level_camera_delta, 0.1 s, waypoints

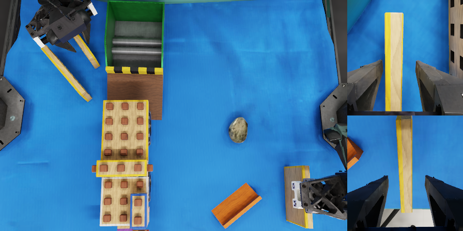R 294 558 -40, -1 100 -1, 100 1 -4, 35. L -223 626 321, 18 95 -25, -81 0 -59, 33. Camera 681, 2 98 21, 100 -2 0

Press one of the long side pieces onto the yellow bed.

R500506502502500499499 L501503499499501501501
